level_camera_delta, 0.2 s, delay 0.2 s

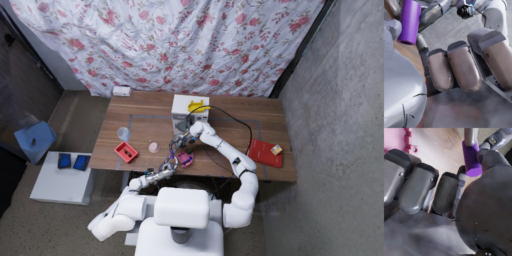R -103 1235 547, -23 61 -76, 32 -69 -65, 22, tips -61 -146 231, -61 -177 229, -25 -141 141, -5 -144 132, 11 -151 128. L -104 1252 528, 20 -22 96, 89 -36 -27, 18, tips -67 150 214, -69 181 219, -35 149 126, -21 153 116, -2 162 108. Camera 1383, 2 86 52, 100 -2 0

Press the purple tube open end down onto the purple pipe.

R500500500500500500511t498504501i498496501 L501498500500500500482t500500500m500500500
